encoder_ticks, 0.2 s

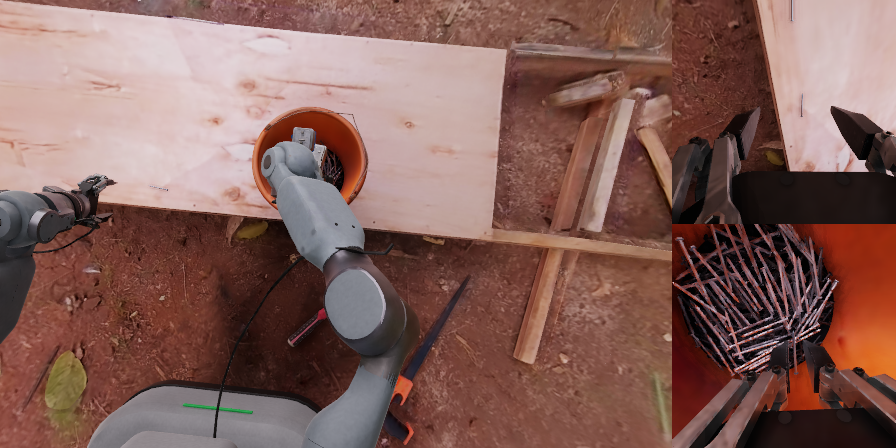R joints 16 76 -94 51 155 -38 48, 578 -181 46, 3 -18 -98, -3 -98 18, 16. L joints 45 -54 -12 -96 -127 -10 -86, 490 294 128, 24 -3 -97, 96 -13 24, 73. Camera 418 -228 1166, 7 0 -100, 11 -99 0
2226,2909,979,2629,3810,1613,2588,16,2559,1429,1906,961,607,1939,1066,73

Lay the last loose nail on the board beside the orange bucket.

2201,2902,1026,2619,3777,1603,2604,17,2565,1467,1912,931,572,1918,1064,90
